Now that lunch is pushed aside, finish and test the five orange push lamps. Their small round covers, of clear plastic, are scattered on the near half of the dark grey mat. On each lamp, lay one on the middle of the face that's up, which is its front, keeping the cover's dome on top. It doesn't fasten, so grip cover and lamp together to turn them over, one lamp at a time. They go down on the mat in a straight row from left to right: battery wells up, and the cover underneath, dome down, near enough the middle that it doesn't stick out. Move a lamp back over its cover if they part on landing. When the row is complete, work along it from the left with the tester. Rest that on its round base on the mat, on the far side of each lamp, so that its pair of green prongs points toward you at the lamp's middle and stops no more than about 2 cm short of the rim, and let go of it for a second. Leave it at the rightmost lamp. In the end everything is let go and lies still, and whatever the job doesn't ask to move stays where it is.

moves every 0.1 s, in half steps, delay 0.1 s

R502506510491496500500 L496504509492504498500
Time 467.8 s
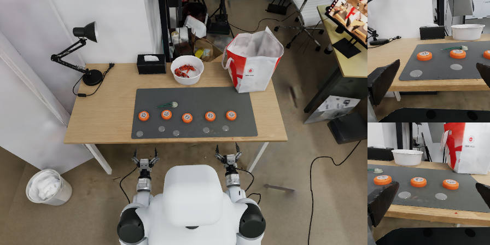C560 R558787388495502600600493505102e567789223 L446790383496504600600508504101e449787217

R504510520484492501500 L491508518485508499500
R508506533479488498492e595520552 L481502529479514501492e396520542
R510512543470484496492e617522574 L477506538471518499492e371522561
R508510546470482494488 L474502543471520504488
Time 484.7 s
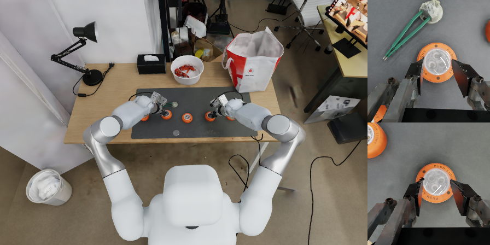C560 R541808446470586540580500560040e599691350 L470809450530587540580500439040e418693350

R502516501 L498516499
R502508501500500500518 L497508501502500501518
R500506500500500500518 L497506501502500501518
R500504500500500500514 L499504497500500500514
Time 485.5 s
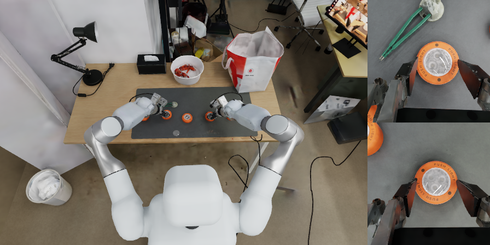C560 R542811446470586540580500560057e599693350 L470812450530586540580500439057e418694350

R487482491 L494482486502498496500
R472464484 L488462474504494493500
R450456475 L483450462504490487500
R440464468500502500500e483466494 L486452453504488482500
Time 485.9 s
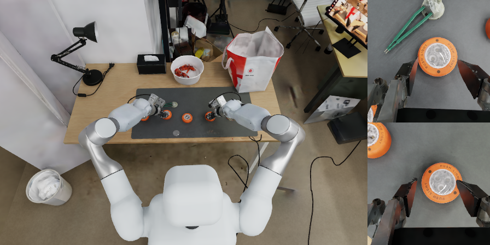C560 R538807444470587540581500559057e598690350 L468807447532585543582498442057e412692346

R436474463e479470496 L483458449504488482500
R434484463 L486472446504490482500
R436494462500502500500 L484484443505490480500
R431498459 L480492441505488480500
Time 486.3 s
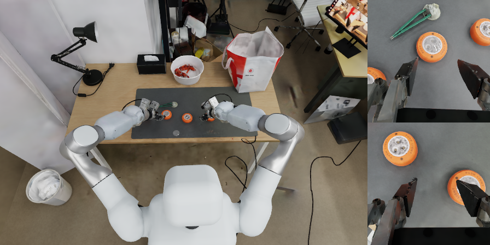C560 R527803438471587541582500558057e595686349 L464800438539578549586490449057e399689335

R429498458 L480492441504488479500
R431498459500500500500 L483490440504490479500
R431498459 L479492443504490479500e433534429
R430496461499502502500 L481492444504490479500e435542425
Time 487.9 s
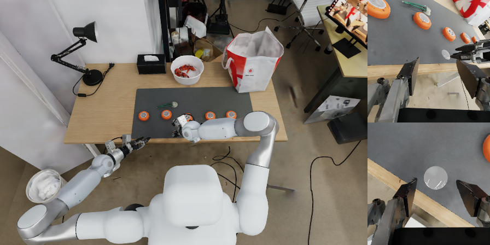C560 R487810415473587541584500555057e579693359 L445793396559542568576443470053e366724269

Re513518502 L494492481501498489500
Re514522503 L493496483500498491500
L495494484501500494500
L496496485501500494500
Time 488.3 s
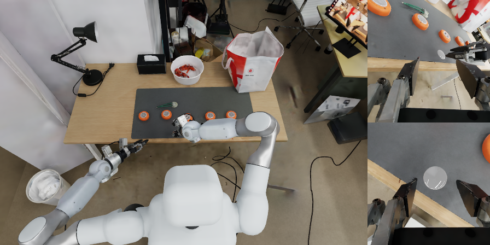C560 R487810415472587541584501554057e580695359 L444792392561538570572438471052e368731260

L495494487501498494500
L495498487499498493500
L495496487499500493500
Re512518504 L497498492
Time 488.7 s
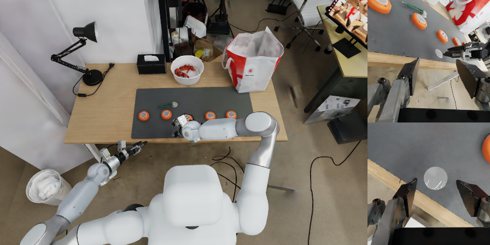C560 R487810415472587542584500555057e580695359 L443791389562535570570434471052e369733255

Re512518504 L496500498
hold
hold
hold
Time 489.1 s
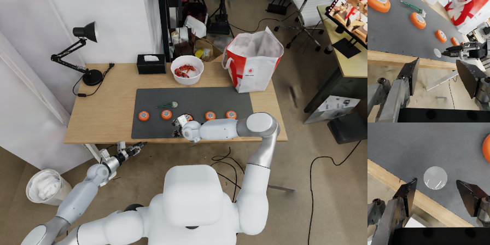C560 R487810415472587541584501555057e581698360 L443791388562534570569434471052e369734254

R497510505
R495520506503502499500
R493528505
R494532504
R497524505e505534507
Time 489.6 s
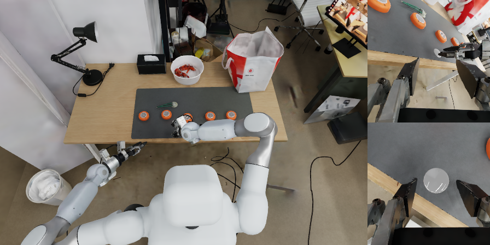C560 R486814416473586543584500554057e580700361 L443791388562534570569434471052e369734254

R500516500e512532504
R501508498
R500504500
R500502500500500500477
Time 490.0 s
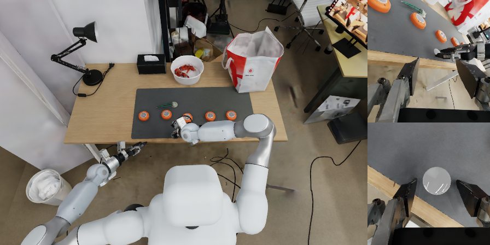C560 R486816416473586543584500554057e580704362 L443791388562534570569434471052e369734254

R500502500500500500477
R502502501500500500483
R503502499498500499494
R503502499498500499494
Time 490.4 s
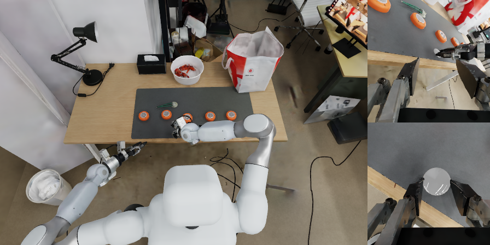C560 R486816416473586543584500554040e581704362 L443791388562534570569434471052e369734254

R503502499500500500494
R507484508500500500504
R513466515
R521440535e529482486
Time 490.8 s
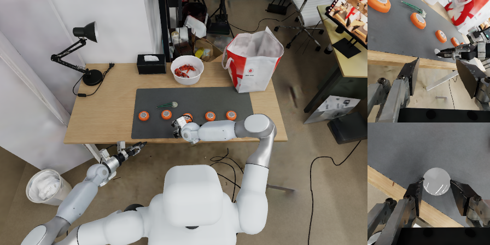C560 R487815417473587542584500554040e582704361 L443791388562534570569434471052e369734254

R525428548e533478483
R531450563
R536476567
R534492553
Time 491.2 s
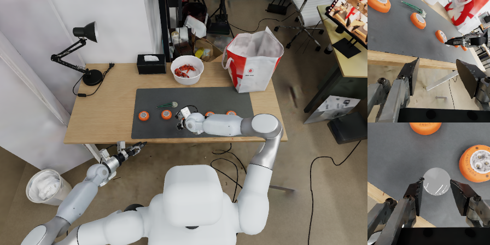C560 R493806426473587542584500555040e587700359 L443791388562534570569434471052e369734254

R532496547
R526498542
R527500540e494488499
R522500533e489482499
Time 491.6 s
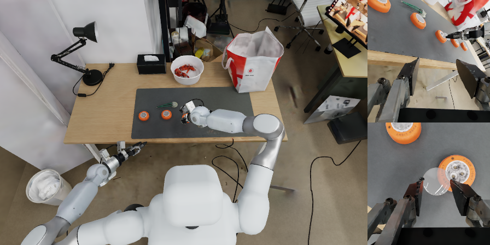C560 R500806436473587542584500554040e588701358 L443791388562534570569434471052e369734254

R513494524
R508494520
R505494516
R506496514e485482499
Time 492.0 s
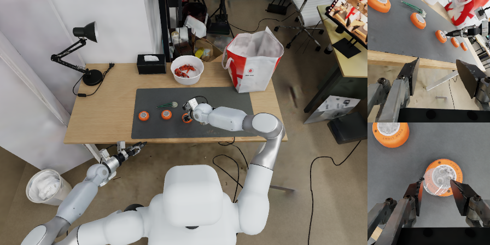C560 R502806439473587542584500554040e587699358 L443791388562534570569434471052e369734254

R506498514e482478500
R508494515
R505494516
R501494512
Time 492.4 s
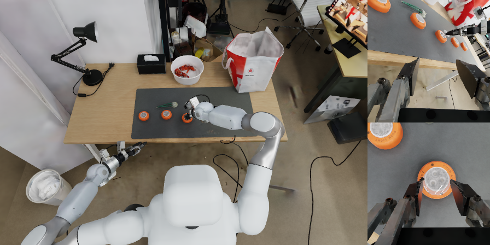C560 R504806442473587542584500554040e585697358 L443791388562534570569434471052e369734254

R499496506
Re491490500
R496498498e491490500
R496494500
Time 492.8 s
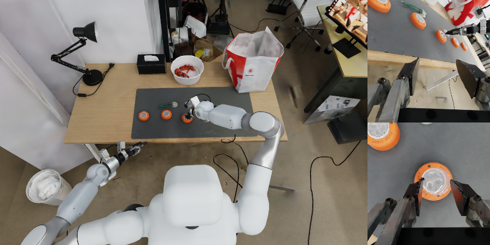C560 R505806443473587542584500554040e585697358 L443791388562534570569434471052e369734254

R496496500
hold
hold
hold
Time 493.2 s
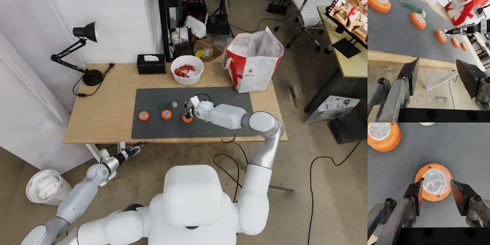C560 R505806443473586542584500554040e584696358 L443791388562534570569434471052e369734254

hold
hold
R500508500
R497518501
R499526502
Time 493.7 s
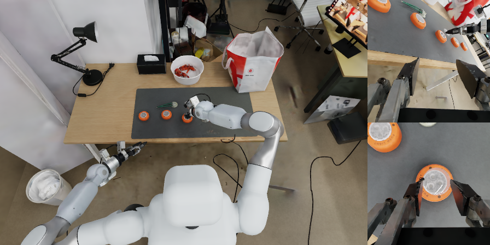C560 R504806443473586543584500554040e584696358 L443791388562534570569434471052e369734254

R500528500
R502520501
R502516501
R503508504500500500518
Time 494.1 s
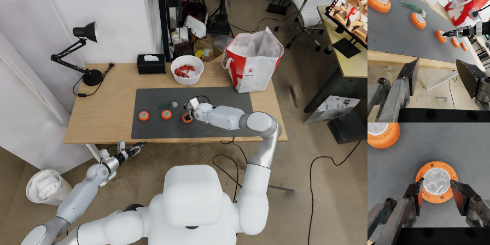C560 R504810443473586542584500554040e583698359 L443791388562534570569434471052e369734254

R502506501500500500518e493494501
R502502501500500500514e493494501
hold
hold
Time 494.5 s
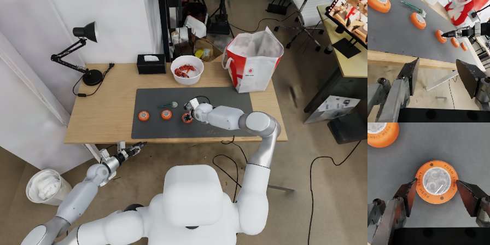C560 R504811443473586542584500554057e582698360 L443791388562534570569434471052e369734254

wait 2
R488480501504498502500
R473460500505496503500
R440442499512490508507
R417440497517486511507
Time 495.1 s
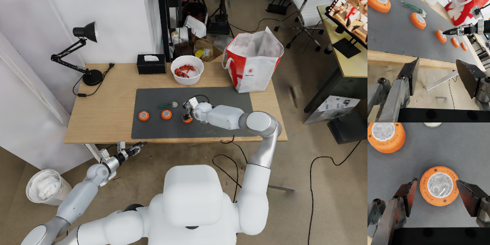C560 R500806443470585544583500556058e582696359 L443791388562534570569434471052e369734254

R411466489516484512512
R418490490514486512509e496534512
R425506489513486511506e497548514
R423506489510488512508
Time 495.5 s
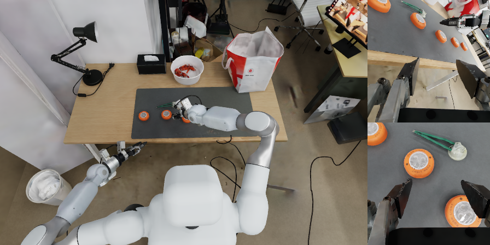C560 R484799443459576551577499564070e580698360 L443791388562534570569434471052e369734254

R424502491512488512507
R421500492512486512505e487546513
R426504492512486512509e489554513
R423502493511488514507
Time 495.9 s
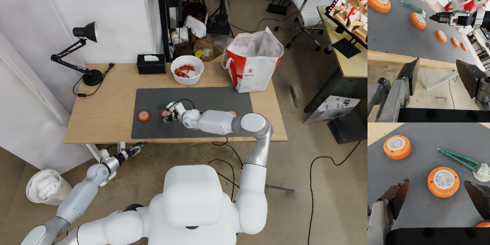C560 R467799442447566553570499571079e576707363 L443791388562534570569434471052e369734254

R423504493511488514505
R428510493510488512506
R440518495508490511505e484562510
R450518497506492510500e490564506
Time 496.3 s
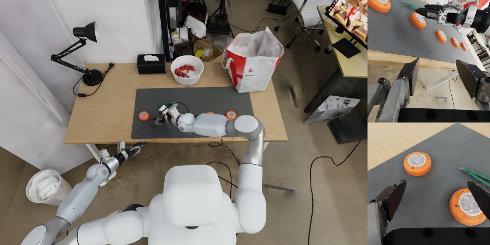C560 R454800441438558553564499577086e572714365 L443791388562534570569434471052e369734254

R461516498503496508500
R471508499504496506500
R475510496504496504500e495532502
R485516499503498504500e498536499
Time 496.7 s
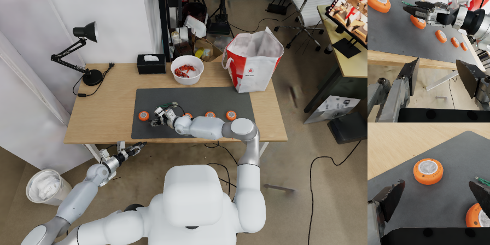C560 R447802441433553552561499579088e570722366 L443791388562534570569434471052e369734254

R486516497
R487510498501498503500
R484510496
R487512498501498503500e499532497
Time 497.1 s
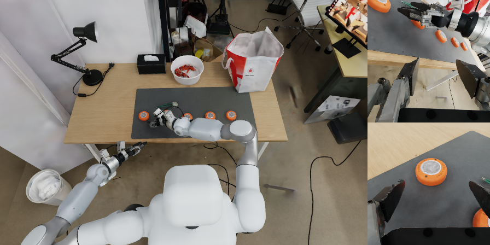C560 R444804440432551552561500580088e569727366 L443791388562534570569434471052e369734254

R486514497501496503500e501536498
R494510499
R499504502
hold
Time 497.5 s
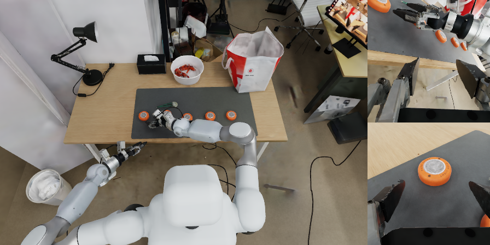C560 R443806440430550551559500581088e569732366 L443791388562534570569434471052e369734254

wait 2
R485510508
R472518520
R466524523
R470524530e462542497
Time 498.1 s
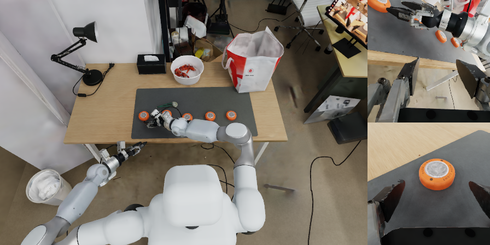C560 R439809442430550551559500581088e564734366 L443791388562534570569434471052e369734254

R470524530e461546494
R470524530
R475518523
R483514521
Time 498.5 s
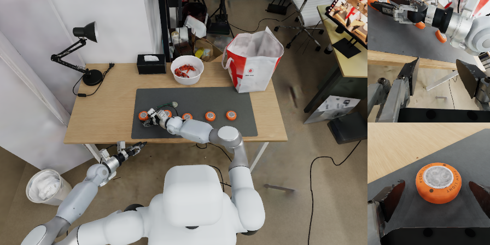C560 R432813447430550551559500581088e556741365 L443791388562534570569434471052e369734254

R494508513503502499470e487520496
R499504506501502498470e497516496
R500502500497500501477
R503498504499500502491
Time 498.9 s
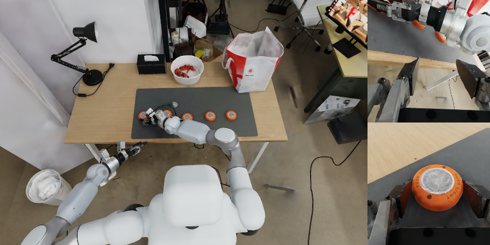C560 R430815449430550551559500581068e553744364 L443791388562534570569434471052e369734254

R503500504502500501491
R504500502500502500491
R510482494500496500490 L504500504497496492500
R513458487500492500490 L509500509495494484500
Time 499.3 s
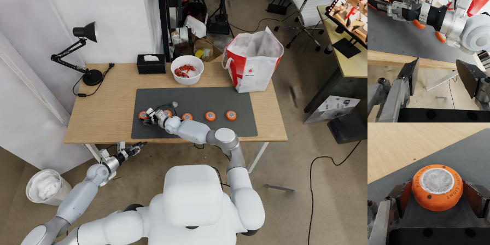C560 R430814448430550551559500581068e554743364 L443791389562534571568433472052e369734255

R524440483502486501490 L512502512495494479500
R523434471502482501490 L513500515495494475500
R527444473500484500490e558480500 L512504512493494479500
R532456462500478500490e563488495 L513506513491494478500
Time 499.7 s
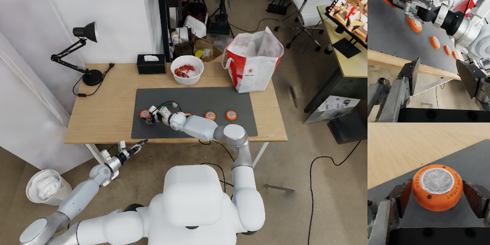C560 R435804444426550544551500586068e564737365 L445790391564526573558421478052e368730261

R539466452499472502490 L517502515491496473500
R539480466500478500490 L513506511492498480500
R537480465502478501490 L511510510492496480500
R542482452502472501490 L513508513491496473500
